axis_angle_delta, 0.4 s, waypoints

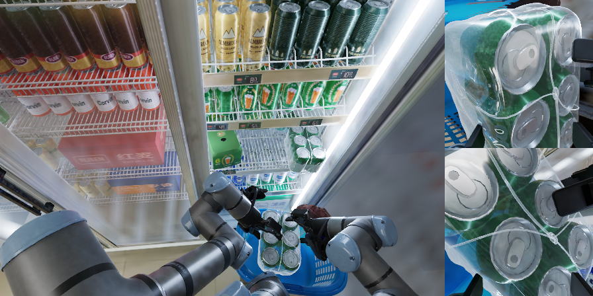R 338 -255 41, 27 50 -82, 68 51 53, 88. L 309 -169 45, -34 -62 -70, -25 -66 71, 88. Camera 73 2 890, 60 0 -80, -1 -100 0

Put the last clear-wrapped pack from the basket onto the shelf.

right position: 1.7 1.9 5.5; rotation: -0.27 -0.93 0.25 3.1
left position: 1.6 0.0 5.9; rotation: 0.02 -0.39 0.92 5.4
